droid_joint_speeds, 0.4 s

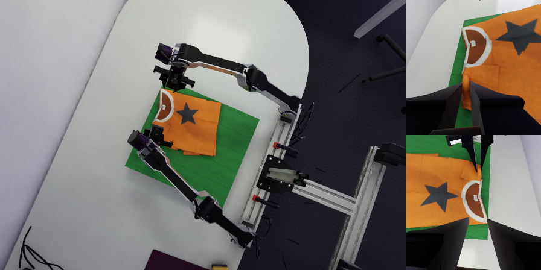R joints 5 140 139 -72 -26 -88, 524 -170 159, 21 45 -87, 96 5 26, 36. L joints -21 142 127 -45 19 62, 531 15 105, 32 -49 -81, -95 -9 -31, 12. Camera 295 61 1222, 3 -9 -100, -93 -36 1

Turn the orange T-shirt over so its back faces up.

[-0.01, 0.00, -0.01, 0.00, 0.00, 0.00, 0.60, 0.00, 0.00, 0.00, 0.00, 0.00, 0.00, 1.00]
